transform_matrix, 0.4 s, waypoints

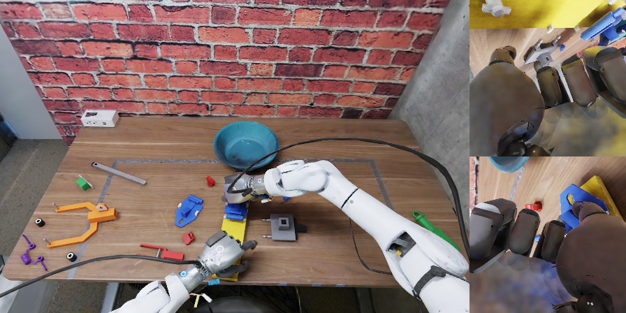R 588 7 66, 50 -3 -86, -13 -99 -4, 15, tips -16 -144 244, -15 -167 245, -3 -137 150, 18 -140 143, 34 -151 127. L 385 -25 54, 34 -47 -81, 79 -33 52, 34, tips -47 144 238, -46 186 238, -19 146 142, 0 150 131, 19 159 122. Camera 41 8 890, 66 1 -75, 2 -100 0
right matrix: 0.855 -0.130 0.503 0.588 -0.132 -0.991 -0.030 0.007 0.502 -0.041 -0.864 0.066; gripper: 0.015; thumb: -0.016 -0.144 0.244; index: -0.015 -0.167 0.245; middle: -0.003 -0.137 0.150; ring: 0.018 -0.140 0.143; little: 0.034 -0.151 0.127
left matrix: 0.512 0.788 0.341 0.385 0.820 -0.329 -0.468 -0.025 -0.257 0.520 -0.815 0.054; gripper: 0.034; thumb: -0.047 0.144 0.238; index: -0.046 0.186 0.238; middle: -0.019 0.146 0.142; ring: 0.000 0.150 0.131; little: 0.019 0.159 0.122

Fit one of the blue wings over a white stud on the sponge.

right matrix: 0.855 -0.129 0.502 0.590 -0.132 -0.991 -0.030 0.006 0.501 -0.040 -0.864 0.065; gripper: 0.000
left matrix: 0.512 0.788 0.341 0.385 0.820 -0.330 -0.469 -0.025 -0.257 0.519 -0.815 0.054; gripper: 0.037; thumb: -0.046 0.145 0.238; index: -0.045 0.185 0.237
